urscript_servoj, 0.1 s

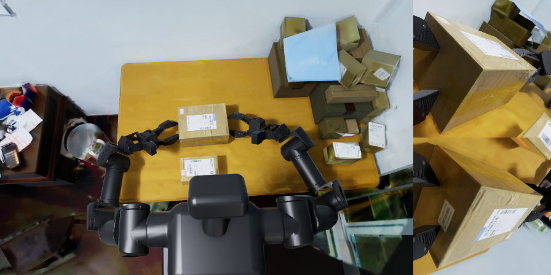R joints -7 -44 18 -97 8 -19 50, 471 -111 82, 36 79 -50, 78 4 62, 60. L joints -5 35 -6 -88 -17 -38 -48, 458 138 77, 46 -82 -35, -64 -3 -77, 61. Camera -11 29 1258, 34 -2 -94, -5 -100 1
servoj([-0.1179, -0.7631, 0.3140, -1.7011, 0.1335, -0.3255, 0.8814]) # right
rq_move(112) # right
servoj([-0.0950, 0.6181, -0.1066, -1.5280, -0.2919, -0.6711, -0.8384]) # left
rq_move(112) # left

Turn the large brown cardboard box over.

servoj([-0.1125, -0.7535, 0.3223, -1.6962, 0.1409, -0.3408, 0.8708]) # right
rq_move(113) # right
servoj([-0.0965, 0.6071, -0.1126, -1.5084, -0.3033, -0.7038, -0.8211]) # left
rq_move(113) # left
